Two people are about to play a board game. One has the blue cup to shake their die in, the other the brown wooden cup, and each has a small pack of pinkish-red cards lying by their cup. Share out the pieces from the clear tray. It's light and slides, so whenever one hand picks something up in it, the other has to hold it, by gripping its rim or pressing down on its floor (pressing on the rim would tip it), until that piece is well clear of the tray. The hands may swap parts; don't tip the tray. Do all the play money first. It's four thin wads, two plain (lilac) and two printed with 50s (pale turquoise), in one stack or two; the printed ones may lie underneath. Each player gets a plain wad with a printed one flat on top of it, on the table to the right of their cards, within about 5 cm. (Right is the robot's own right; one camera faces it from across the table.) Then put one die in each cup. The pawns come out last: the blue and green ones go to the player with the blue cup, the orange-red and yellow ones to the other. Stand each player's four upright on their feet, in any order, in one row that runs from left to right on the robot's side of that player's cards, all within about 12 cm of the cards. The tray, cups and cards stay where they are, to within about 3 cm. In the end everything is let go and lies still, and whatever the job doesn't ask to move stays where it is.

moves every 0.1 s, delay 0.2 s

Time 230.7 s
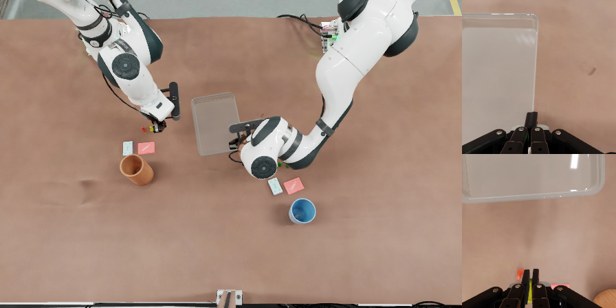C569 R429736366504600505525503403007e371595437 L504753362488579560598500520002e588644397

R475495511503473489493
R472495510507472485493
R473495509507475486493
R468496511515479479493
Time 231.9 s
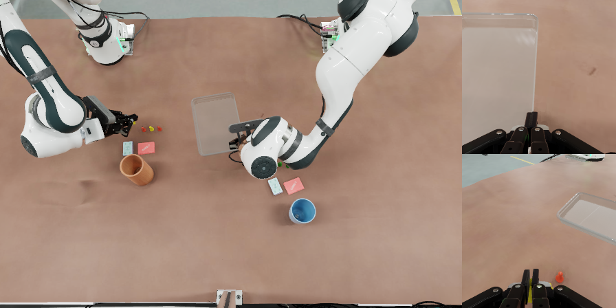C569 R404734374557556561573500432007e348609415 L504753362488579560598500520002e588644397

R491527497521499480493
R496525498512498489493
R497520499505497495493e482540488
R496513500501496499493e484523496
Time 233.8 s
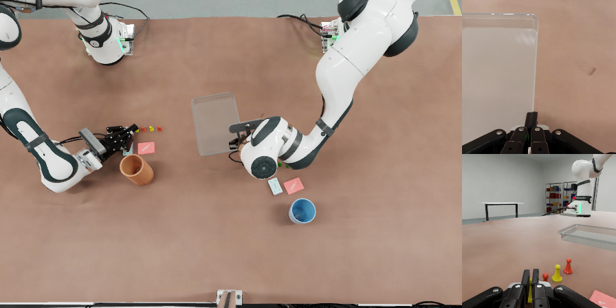C569 R400751373570512570571496430007e329647393 L504753362488579560598500520002e588644397

R496498504501498504523 L500500500500500500522
R496498504501498504513 L500500499500500500510
R497497503501499503500
R498498503501499503500
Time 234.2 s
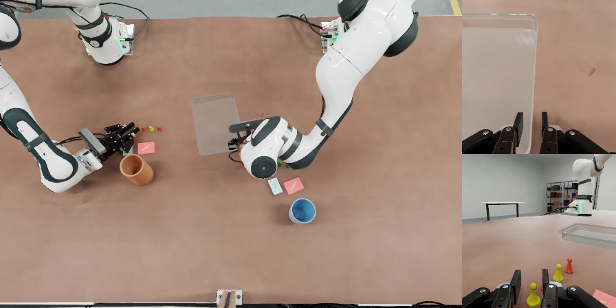C569 R400751373569513571572497430030e329647393 L504753362488579560598500520026e588644397

R498498503501499503500
R498498503
R498498504
R498498504
R499498503
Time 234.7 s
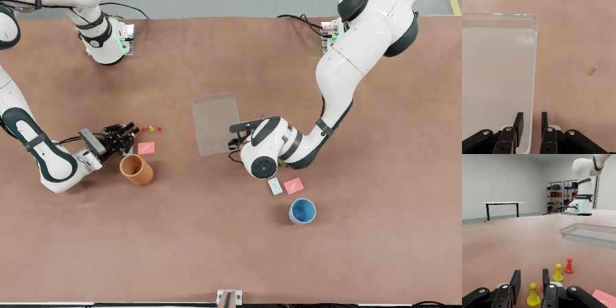C569 R400751373569513571572498431031e329647393 L504753362488579560598500520025e588644397

R499492503 L499493499
R499486504 L499487499
R493470498 L499468499
R487455494e488474515 L500451500
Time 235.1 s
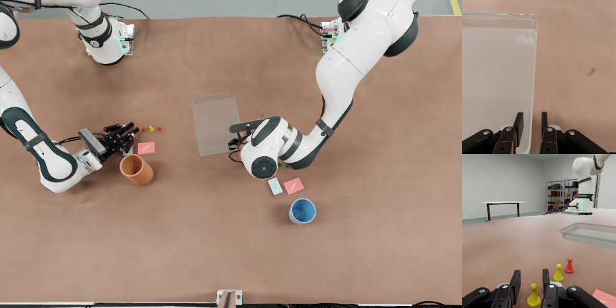C569 R400750373569513571572498431031e328646394 L504753362488579560598500520025e588643397

R481442490e487468518 L499442501
R477436488 L499440502
R481446494500498502500 L498451504
R487458501500498503500 L498463505
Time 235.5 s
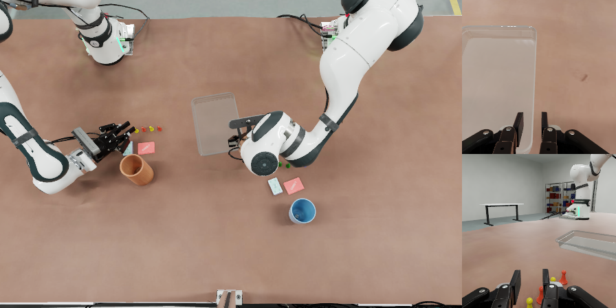C569 R397738368570512570571498430031e325642396 L504740361489580559598500519025e589638399

R495475506501498503500 L498479506502498500500
R499485509501498502500 L497490507503497501500
R501491510 L497495507503497501500
R500492511 L497497507503498501500
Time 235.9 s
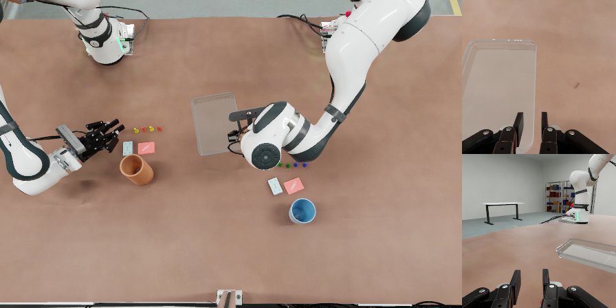C569 R394730366570514570571498430031e324637399 L505732360489580558598499519025e590633400

R500492510 L497497506502498501500
R500492509 L496496506502498501500
R500492509 L496496506502498501500
R500492509 L496496506502498501500
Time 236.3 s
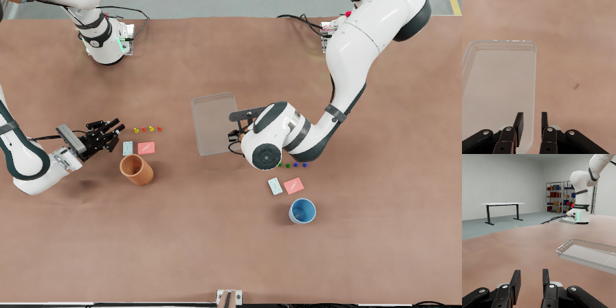C569 R394730366569514571572498430031e324637399 L505732360489580559598499519025e591633400

R499493508 L496496506502498501500
R499493507 L496496506502498501500
R499493506 L497497505
R499493506 L499497503
R499493506 L500498502
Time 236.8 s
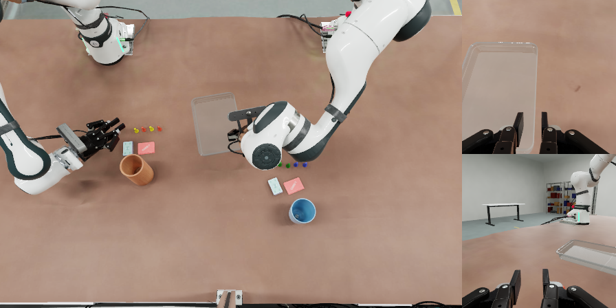C569 R394730367569513571572498430031e324637399 L504731362488579560598500520025e591633400

R499493506
R499493506
R499493506
R499495504
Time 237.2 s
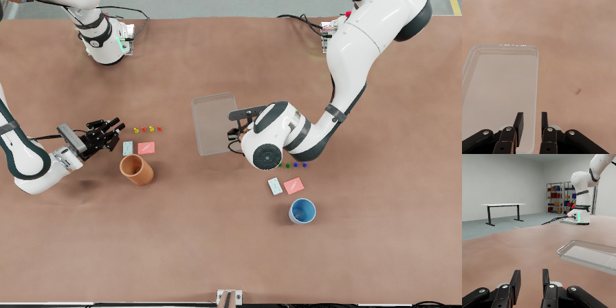C569 R394729367569513571572499431031e324636400 L504731362488579561598500521025e591633400

R499497503
R499498501
hold
hold
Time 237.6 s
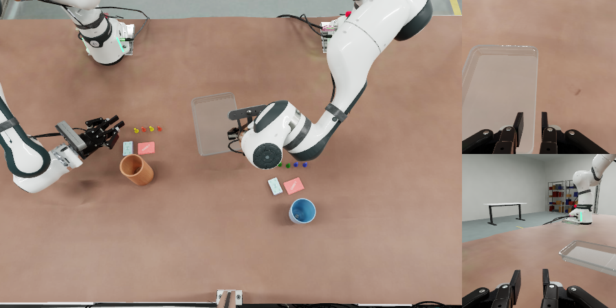C569 R394728368568514572573499431031e325634400 L504731362488579560598500521025e591633400

hold
hold
hold
hold
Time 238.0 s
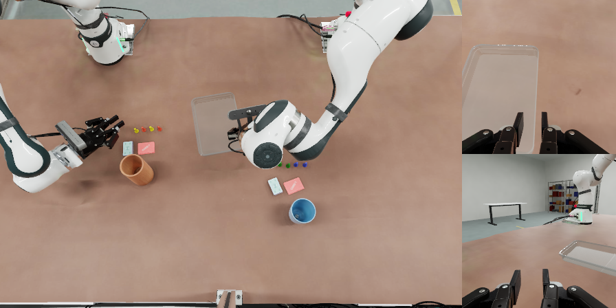C569 R394728368568514572573499431031e325634400 L504731362487579560598500521025e591632401

hold
hold
hold
hold
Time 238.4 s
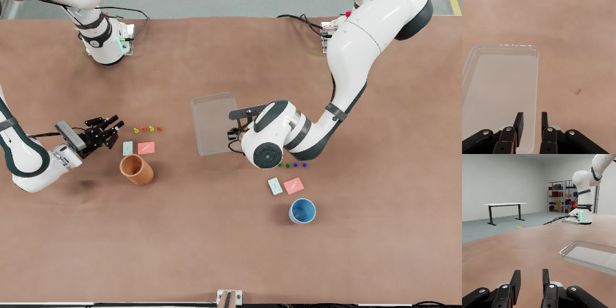C569 R394728369568514572573499431031e324634401 L504731362487579560598500521025e591632401

hold
hold
hold
hold
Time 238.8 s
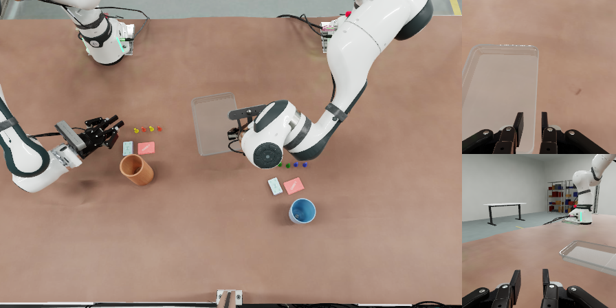C569 R394728369568514572573499431031e324634401 L504731362487579560598500521025e591632401

hold
hold
hold
hold
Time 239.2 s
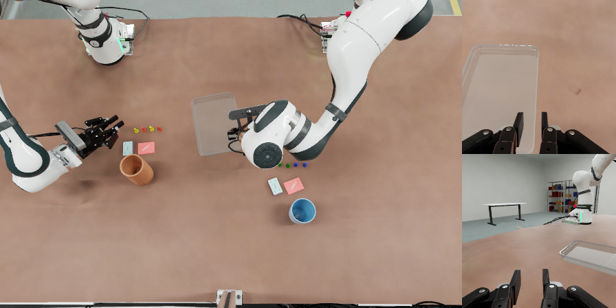C569 R394728369568514572573499431031e324634401 L504731362487579560598500521025e591632401

done
